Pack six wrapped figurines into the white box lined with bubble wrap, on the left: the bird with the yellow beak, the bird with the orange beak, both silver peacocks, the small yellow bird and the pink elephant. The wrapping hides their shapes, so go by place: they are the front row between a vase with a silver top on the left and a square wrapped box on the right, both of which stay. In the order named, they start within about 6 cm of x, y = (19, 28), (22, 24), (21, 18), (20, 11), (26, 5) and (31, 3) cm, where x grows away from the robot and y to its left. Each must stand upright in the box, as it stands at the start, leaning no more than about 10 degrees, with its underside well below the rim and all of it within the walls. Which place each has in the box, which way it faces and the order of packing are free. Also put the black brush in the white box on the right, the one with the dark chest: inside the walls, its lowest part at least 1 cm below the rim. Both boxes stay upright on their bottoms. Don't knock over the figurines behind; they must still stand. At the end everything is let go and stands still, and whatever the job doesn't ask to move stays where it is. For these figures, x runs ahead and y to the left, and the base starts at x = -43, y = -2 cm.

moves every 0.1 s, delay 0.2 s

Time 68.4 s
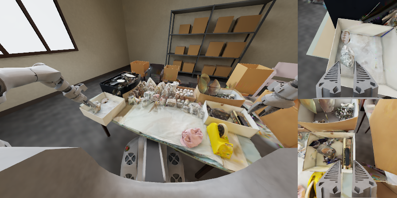C535 R678604349510597523591500458048e633511266 L369625397510593536596500474057e390511295 E500536

L498484495e495492492
L496456485e487480476
L495449481e486478471
L496470490e492488483
L498490497
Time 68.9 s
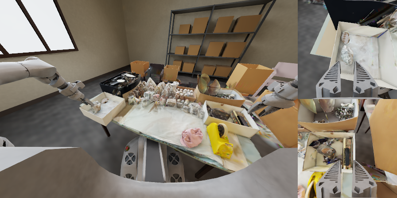C535 R678604349510597523591500458048e633511266 L369616393510593536596500473057e387508291 E500536

L500498499
hold
hold
hold
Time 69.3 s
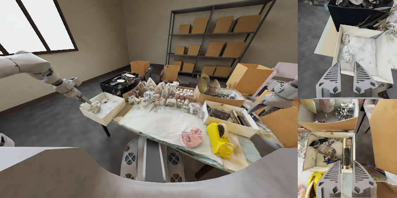C535 R678604349510597523591500458048e633511266 L368611391510593536596500474057e386505287 E500536

L502499501e501500501
L509499507501500500500e501500502
L518500515502501500500e502500504
L528501520503501499500e503501506
L536501524504501499500e504502507
L543501525504500500500e504502508
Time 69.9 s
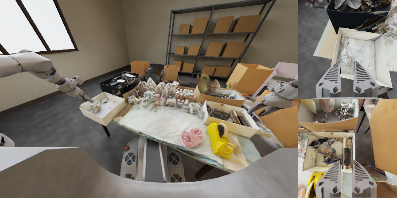C535 R678604349510597523591500458048e633511266 L373610396510592539596500474057e386505288 E500536

L550502524504500500500e505502509
L554503520503501499500e506503510
L557502516e507503511
L559503510500501499500e507504512
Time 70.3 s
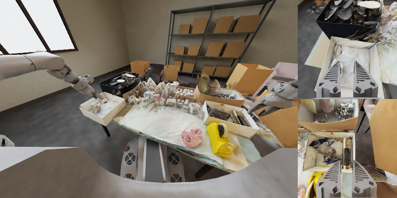C535 R678604349510597523591500458048e633511266 L390609406511589545597501474057e388506291 E500536

L560505504e507504511
L558505498e506504510
L555504493498502500500e506504509
L550504489497502500500e506504509
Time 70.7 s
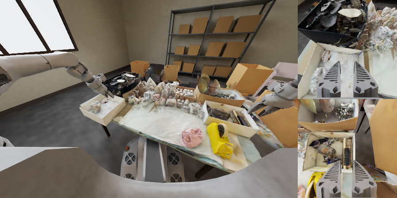C535 R678604349510597523591500458048e633511266 L417609410513588546597500474057e391507296 E500536

L545505486497502501500e506504508
L538504485497502501500e505504507
L531504486497502501500e504503506
L522504488498502501500e503503504
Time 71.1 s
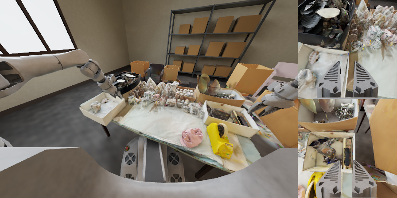C535 R678604349510597523591500458048e633511266 L435609406513589543596499472057e393508299 E500536

L514502492e502502502
L506502496e501501501
L503502498
L502502498
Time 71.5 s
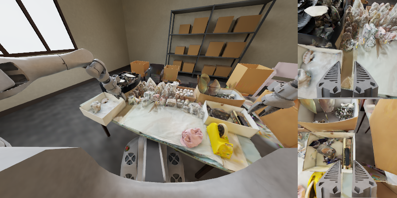C535 R678604349510597523591500458048e633511266 L440609403513590541595500470057e394509300 E500536

L502502499
L501502499
L501502499
L501502499
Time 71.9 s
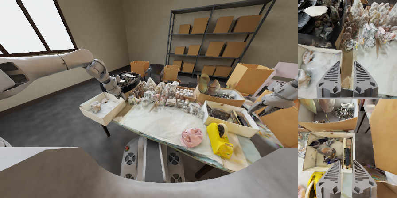C535 R678604349510597523591500458048e633511266 L440610403513590541595500470057e394509300 E500536

hold
L507501505e505500507
L524501519e518501520
L546499535501501499500e535501535
L565497541502502499500e548501541
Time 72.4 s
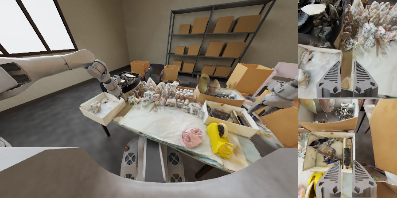C535 R678604349510597523591500458048e633511266 L442611404513590541596500470057e397509303 E500536

L571497538502502500500e554500538
L565497529502502500500e550499530
L545497518e534499518
L520497508e515499507
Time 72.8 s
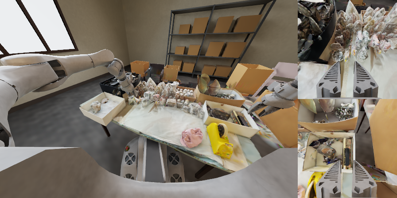C535 R678604349510597523591500458048e633511266 L465611419514590542595500469057e413510316 E500536

L505497503
L500497503
L500497502
L500498502
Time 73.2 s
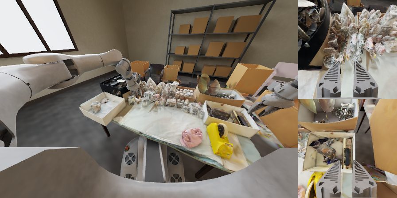C535 R678604349510597523591500458048e633511266 L474611421514589542595500468057e420510320 E500536

L500498502
L500498501
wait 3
L501504503501501500493
L502510506501502500493
L504515505499503500485
L503515504499502500485
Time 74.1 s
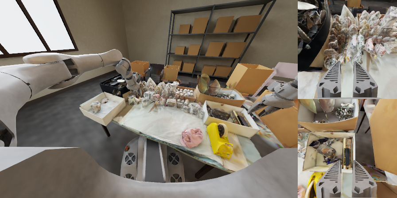C535 R678604349510597523591500458048e633511266 L474610423515589544595500468052e421510320 E500536

L504514503499502500489
L503515503
L503514503
L503513503500501500500
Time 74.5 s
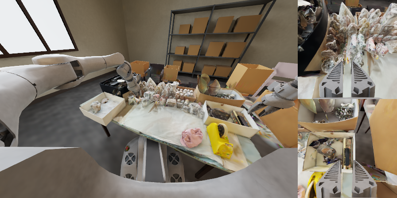C535 R678604349510597523591500458048e633511266 L475616426516589543594500465033e425511322 E500536

L502511502
L502510501
L501510501
L502511501
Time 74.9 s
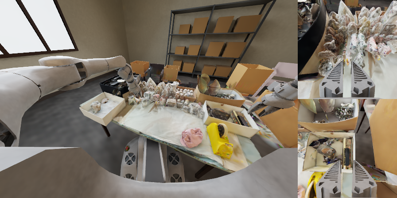C535 R678604349510597523591500458048e633511266 L476619427517589543593500464033e427512323 E500536

L501510501
L502509501
L501509501
L501508500
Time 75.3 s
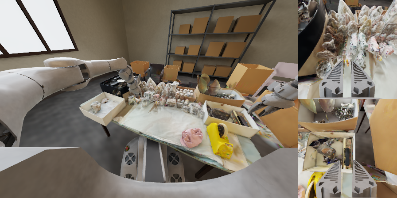C535 R678604349510597523591500458048e633511266 L476621429517589543593500464032e430513324 E500536

L501508500
L501508500
L501508500
L501508500
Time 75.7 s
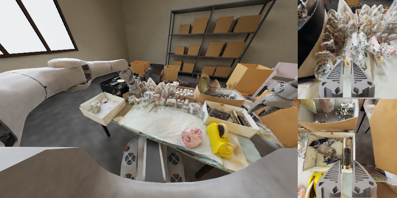C535 R678604349510597523591500458048e633511266 L476623429517589543593500464032e432514324 E500536

L501508500
L501508500
L501508500
L501508500
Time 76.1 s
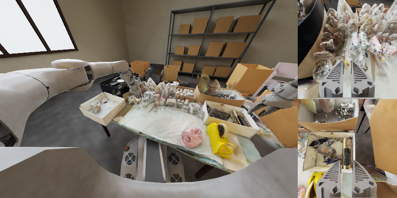C535 R678604349510597523591500458048e633511266 L477625430517589543593500464032e434515325 E500536

L501508500
L500506500
L500504499
L500503498
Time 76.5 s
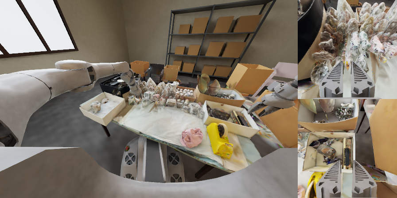C535 R678604349510597523591500458048e633511266 L477627431517589543593500464032e435516325 E500536

L500503498
L500503498
L499503499
L499502499
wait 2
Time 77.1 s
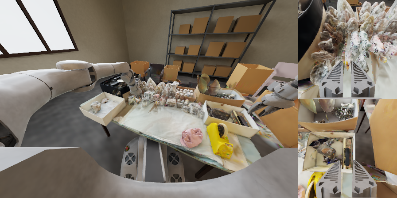C535 R678604349510597523591500458048e633511266 L477627431516589543593500464032e436516325 E500536

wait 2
L500500500500501500493
L500500500500500500493
L500499500500500500485
L501499500500500500485
L501499500500500499487
